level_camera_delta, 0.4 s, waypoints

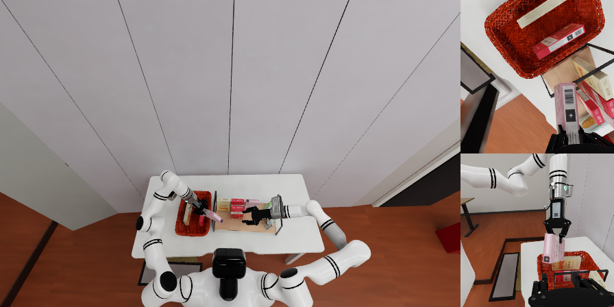R 100 974 371, -89 46 6, 7 0 100, 42. L -104 1034 420, 43 90 -9, 50 -16 85, 18. Camera 1344, 2 78 62, 100 -3 0

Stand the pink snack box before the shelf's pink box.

R500500500500500500501 L559500471482466484497
